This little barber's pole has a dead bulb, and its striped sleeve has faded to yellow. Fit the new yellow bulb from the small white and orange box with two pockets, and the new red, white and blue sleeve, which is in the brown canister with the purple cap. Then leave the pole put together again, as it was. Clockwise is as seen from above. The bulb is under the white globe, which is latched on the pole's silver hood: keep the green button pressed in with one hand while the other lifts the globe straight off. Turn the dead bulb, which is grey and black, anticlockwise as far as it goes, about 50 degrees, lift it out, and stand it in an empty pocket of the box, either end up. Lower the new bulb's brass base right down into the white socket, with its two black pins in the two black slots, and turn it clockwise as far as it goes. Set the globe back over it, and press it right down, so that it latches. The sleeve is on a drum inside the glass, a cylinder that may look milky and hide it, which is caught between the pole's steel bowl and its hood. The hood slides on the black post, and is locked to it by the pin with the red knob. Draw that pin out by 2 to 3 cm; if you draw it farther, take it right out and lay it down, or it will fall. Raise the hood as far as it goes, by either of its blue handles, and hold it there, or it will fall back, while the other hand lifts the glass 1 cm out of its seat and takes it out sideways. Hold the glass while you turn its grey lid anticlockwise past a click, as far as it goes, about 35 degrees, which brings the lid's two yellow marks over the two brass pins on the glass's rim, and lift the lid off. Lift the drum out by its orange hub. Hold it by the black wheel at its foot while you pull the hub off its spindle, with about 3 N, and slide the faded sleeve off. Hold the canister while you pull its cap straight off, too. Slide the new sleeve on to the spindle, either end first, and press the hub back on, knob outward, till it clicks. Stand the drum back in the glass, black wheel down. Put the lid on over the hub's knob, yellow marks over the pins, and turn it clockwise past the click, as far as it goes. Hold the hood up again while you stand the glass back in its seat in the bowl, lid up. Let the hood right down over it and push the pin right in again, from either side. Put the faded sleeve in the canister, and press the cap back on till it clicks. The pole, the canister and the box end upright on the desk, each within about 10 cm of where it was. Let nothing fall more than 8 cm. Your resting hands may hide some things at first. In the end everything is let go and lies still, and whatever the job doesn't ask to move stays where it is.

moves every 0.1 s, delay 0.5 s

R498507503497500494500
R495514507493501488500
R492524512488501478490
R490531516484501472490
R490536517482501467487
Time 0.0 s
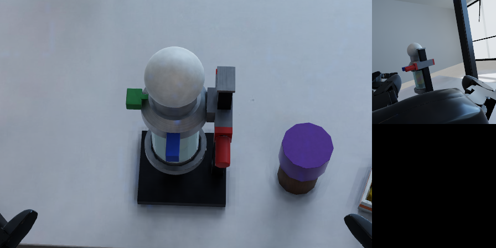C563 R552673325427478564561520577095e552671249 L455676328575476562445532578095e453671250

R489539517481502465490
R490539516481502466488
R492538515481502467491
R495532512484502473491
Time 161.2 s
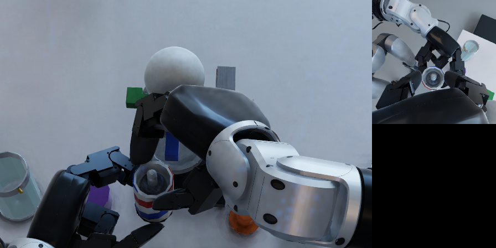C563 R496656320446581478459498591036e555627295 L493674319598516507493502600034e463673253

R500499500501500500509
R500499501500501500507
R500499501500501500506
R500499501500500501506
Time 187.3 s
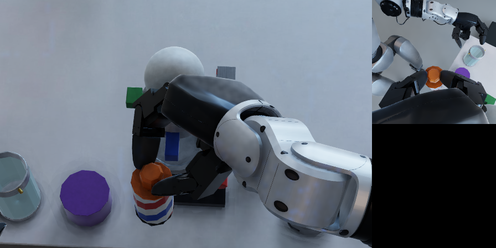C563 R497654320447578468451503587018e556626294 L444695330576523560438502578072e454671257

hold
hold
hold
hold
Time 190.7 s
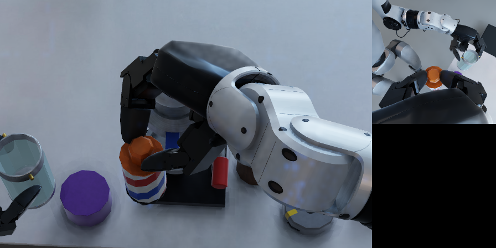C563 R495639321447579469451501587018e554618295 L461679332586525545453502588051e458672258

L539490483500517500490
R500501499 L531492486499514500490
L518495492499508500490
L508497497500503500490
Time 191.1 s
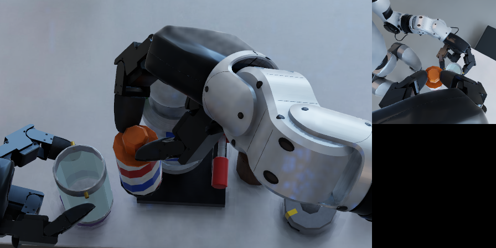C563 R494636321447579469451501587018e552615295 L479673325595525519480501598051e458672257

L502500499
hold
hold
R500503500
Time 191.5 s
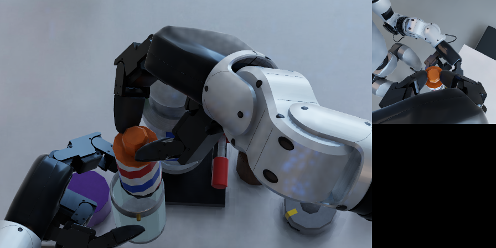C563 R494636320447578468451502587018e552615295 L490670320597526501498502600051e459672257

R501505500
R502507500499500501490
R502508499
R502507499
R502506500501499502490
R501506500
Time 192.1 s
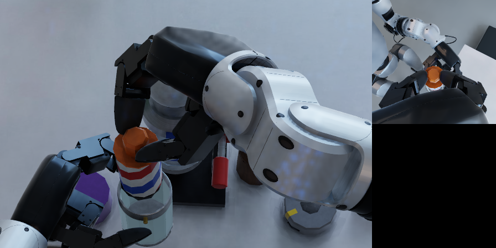C563 R494637320447578468451503587018e553616295 L491670320597526501499502600051e459672257

R500506500
R500505500
R500506500
R500507500
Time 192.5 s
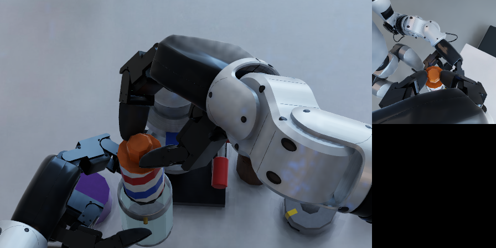C563 R495640320446577466452504587018e553618295 L491670320597526501499502600051e459672257

R500507501
R500507500
R499508500
R499507499
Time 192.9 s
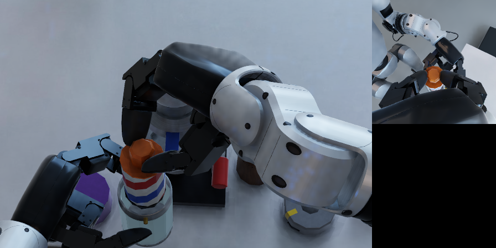C563 R495642320445576466451504587018e554620295 L491670320597526501499502600051e459672257

R499507499 L500497500
R499508499 L500494500
R499507500 L500493501
R499507500 L501492501
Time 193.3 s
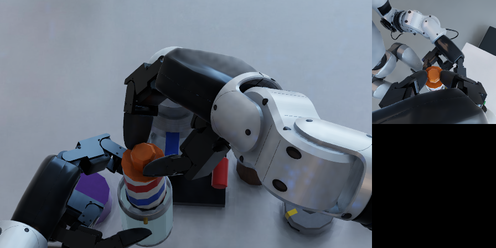C563 R495644320445576466452504588018e555621295 L491670320597526501499502600051e459672257

R499507500 L500492500
R499507499 L500493500
R499507499 L500493500
R499507499 L500492500
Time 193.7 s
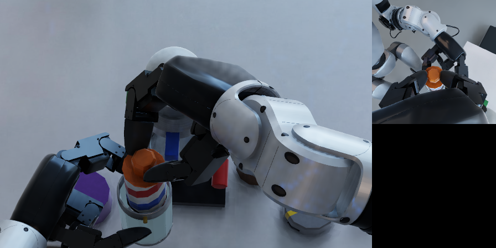C563 R495647320445576466452504588018e555623295 L491668320597526501498502600051e459672257

R499507499 L500493500
R498507498 L500493500
R498507498 L500493501
R498506499 L500493501
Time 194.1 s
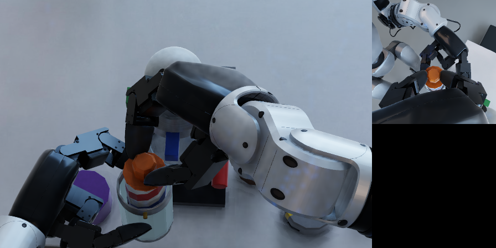C563 R495649321445576467452504588018e555624295 L491666320597525501498502600051e459672259

R499504499 L500496500
R499502499
hold
hold
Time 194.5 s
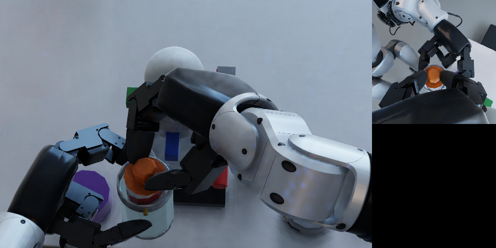C563 R495652320445576467452504588018e555626295 L491664320597525501498501600051e459672260

hold
hold
hold
hold
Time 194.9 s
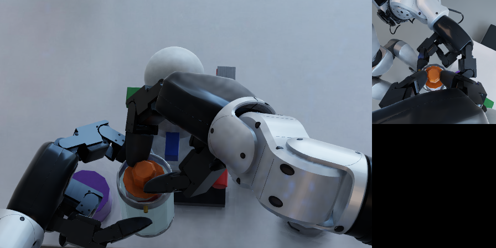C563 R495653320445577467452503588018e555627295 L491663320597525501498502600051e459671261

hold
R500500500500500500509
hold
hold
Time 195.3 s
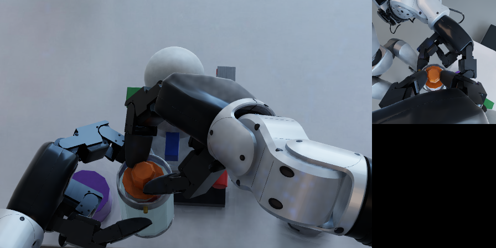C563 R495653320445577467451502587018e555627295 L491663320597526501498502600051e459671261

hold
hold
R500500500499500500514
R501500500499500500512
R501500500499500500521
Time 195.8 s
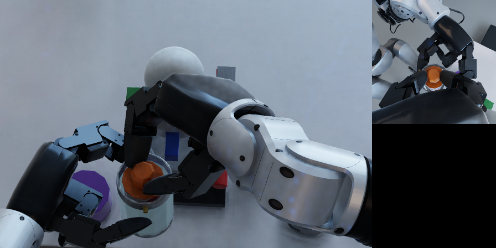C563 R495653320445577467451502587018e555627295 L491663320597526501498502600051e458671261

R500499501500501500520
R501500501500501500516
R501500501500501500512
R501500500500500500509
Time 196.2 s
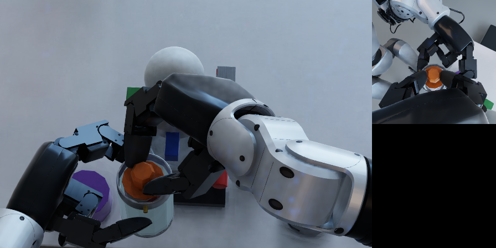C563 R495653320445577467451503587020e555627295 L491662320597526501499501600051e458671261

R501500500499501500508
R501501500499500500507 L498501501
R501501500499501500507 L498501501
R503495501500500500510
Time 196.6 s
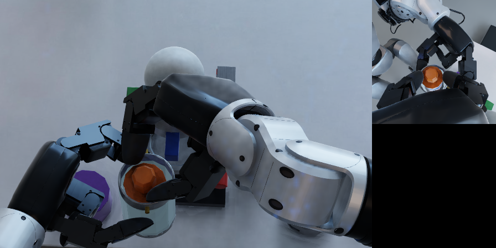C563 R495653320445577467451502587032e555627295 L491663319597526500500502600051e459671261

R506489503500500499509 L498501501
R514480506500501499510
R520471510501503500508
R532493505501511501513
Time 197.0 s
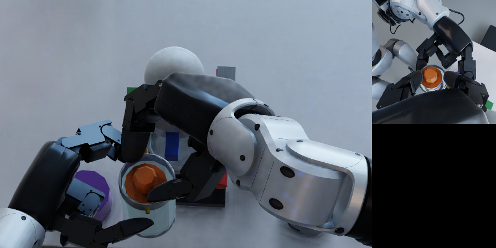C563 R495652320445577467451502587034e556626294 L491663319597526500500501600051e458671261

R539517498502518501512
R543534493502522500516
R542534493504523500514
R541535500505524499517
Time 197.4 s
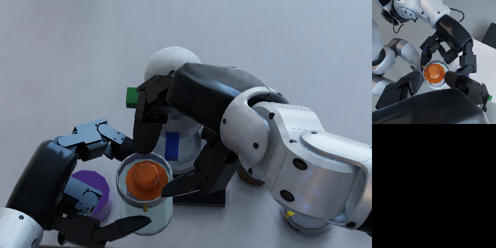C563 R500648322446577468454504589039e559625292 L491663320597526501498501600051e458671261

R538536504505524499514
R535537511505524499517
R534539515504524500514
R533541520505524500517
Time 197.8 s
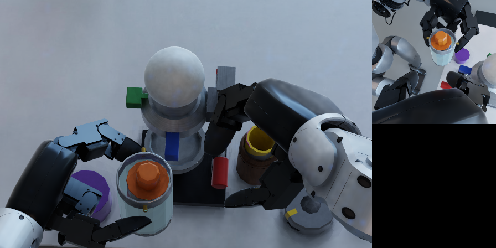C563 R517659320439578483480506598048e568630285 L491663320597526501498501600051e458671261

R532543522505524499514
R532543522504524498516
R533543521504523498514e488529493
R527536516503519498514e488524494
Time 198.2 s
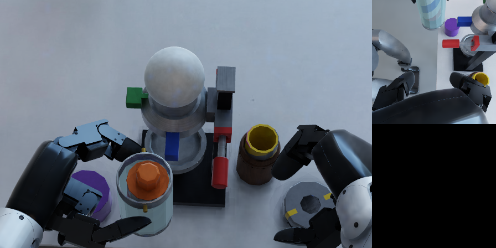C563 R531674321439579502510506599059e573639276 L491663320597526501499502600051e458671261

R523527515504515498511
R514512510503509498509
R506505505502504499507
R500500502502500499506
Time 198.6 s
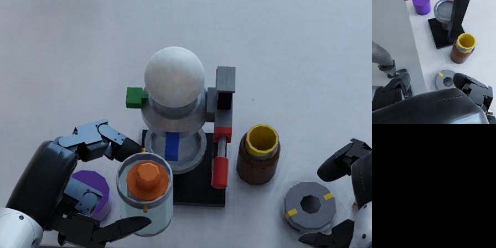C563 R542691326443580520539504592070e572648272 L491663320597526501499502600051e458671261

R498500501501499500505
R498499501502499500505
R498500500501499500505
R498500500501499500505
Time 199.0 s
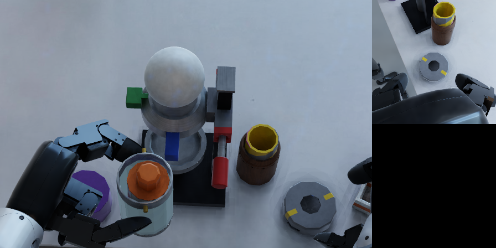C563 R548698329449580530552501586076e569653272 L491663320597526501499502600051e458671261

R498500499
hold
hold
hold
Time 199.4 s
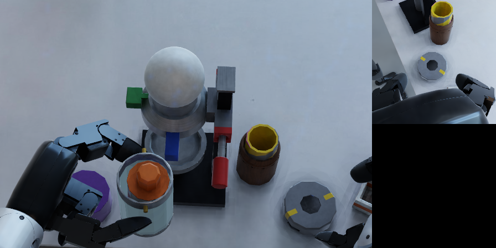C563 R548698330448580530552501586077e569653272 L491663320597526501499502600051e458671261

hold
hold
R495507503
R490514505
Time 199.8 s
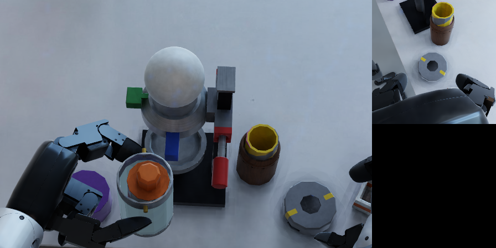C563 R548698330448580530551500586077e568654272 L491663320597526501499502600051e458671261

R488519508
R490519509
R490519509
R491518508
R496511505
R500505503
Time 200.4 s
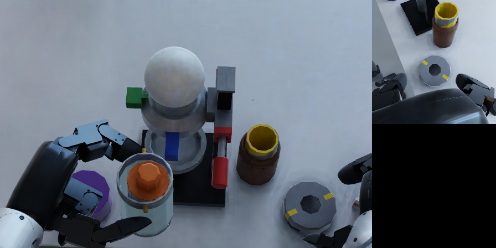C563 R544702331447580530550501586077e565656273 L491663320597526501499502600051e458671261

R502500502500500499460
R501500501500500499460
R500499501500499499460
R500499501500500499460
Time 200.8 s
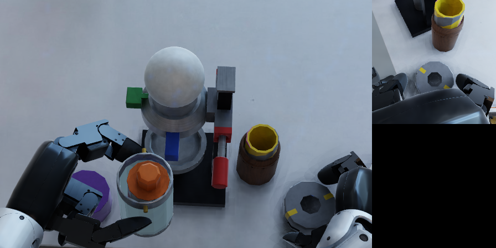C563 R540708333448580530551501586077e560658275 L491663320597526501499502600051e458671261

R500499501500500500460
R500500501500500500460
hold
hold
